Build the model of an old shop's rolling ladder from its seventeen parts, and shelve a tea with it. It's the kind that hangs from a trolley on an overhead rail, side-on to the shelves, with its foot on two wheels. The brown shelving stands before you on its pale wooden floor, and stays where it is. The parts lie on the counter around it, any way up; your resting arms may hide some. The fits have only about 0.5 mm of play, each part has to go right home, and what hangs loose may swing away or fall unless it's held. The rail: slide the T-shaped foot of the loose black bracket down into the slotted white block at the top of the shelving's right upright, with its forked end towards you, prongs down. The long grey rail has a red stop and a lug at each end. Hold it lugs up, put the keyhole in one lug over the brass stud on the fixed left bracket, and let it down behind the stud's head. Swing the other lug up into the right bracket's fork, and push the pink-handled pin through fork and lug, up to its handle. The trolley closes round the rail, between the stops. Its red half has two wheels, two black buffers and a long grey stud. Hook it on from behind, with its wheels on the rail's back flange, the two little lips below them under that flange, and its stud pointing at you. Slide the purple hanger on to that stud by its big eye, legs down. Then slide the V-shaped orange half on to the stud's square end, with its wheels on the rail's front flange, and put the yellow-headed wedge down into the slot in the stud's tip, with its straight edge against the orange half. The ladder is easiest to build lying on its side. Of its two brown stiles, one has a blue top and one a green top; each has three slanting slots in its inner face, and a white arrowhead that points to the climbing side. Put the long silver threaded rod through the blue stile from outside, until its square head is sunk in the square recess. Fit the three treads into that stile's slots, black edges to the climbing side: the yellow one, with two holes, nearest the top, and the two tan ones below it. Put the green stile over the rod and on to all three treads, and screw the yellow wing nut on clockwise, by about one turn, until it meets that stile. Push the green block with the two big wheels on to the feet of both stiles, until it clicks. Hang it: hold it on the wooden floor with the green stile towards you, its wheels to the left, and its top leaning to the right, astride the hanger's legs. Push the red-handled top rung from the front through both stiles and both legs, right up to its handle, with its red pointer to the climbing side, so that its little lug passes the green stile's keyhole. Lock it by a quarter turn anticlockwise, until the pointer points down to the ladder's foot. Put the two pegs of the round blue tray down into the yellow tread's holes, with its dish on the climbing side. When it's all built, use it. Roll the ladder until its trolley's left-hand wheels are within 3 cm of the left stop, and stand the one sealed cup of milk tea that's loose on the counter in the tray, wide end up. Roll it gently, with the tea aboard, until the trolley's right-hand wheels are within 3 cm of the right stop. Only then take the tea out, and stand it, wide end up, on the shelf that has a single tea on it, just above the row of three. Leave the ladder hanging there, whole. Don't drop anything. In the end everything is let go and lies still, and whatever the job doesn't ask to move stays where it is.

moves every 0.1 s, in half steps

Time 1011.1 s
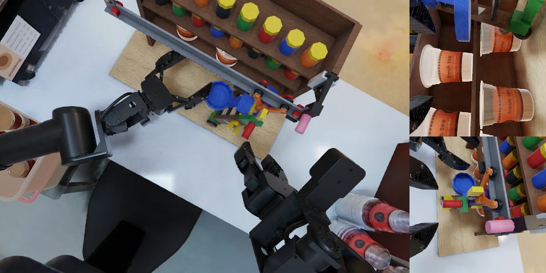C583 R538634253503584554584527453049e577581145 L513662307580512558441500581089e381653244

R498496501 L475498483
L475500483
L480498486
L484498491
L487500492
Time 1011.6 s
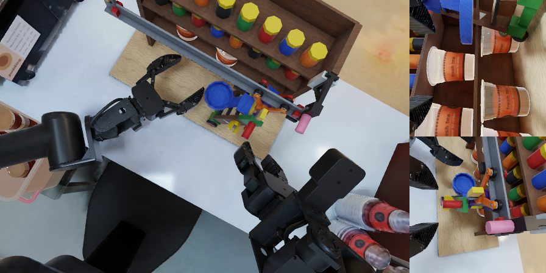C583 R538634253503584554584527453049e577581145 L508662304580512558441500581089e375652242

L489500493
L492500494
L492500494
L490500495
L490500495
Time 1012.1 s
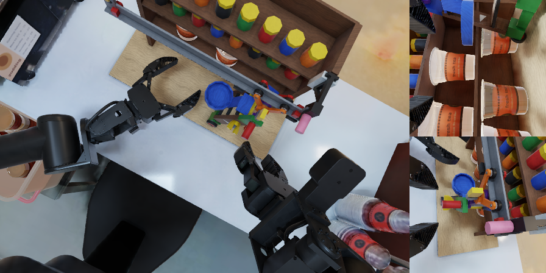C583 R538634253504584554584527453049e577581145 L506661302580512558441500581089e373651242

L493500498
hold
hold
hold
hold
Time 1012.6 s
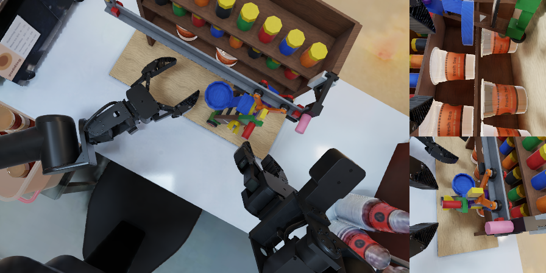C583 R538634253504584554584527453049e577581145 L505661302580513558441500581089e373651241

hold
hold
hold
hold
hold
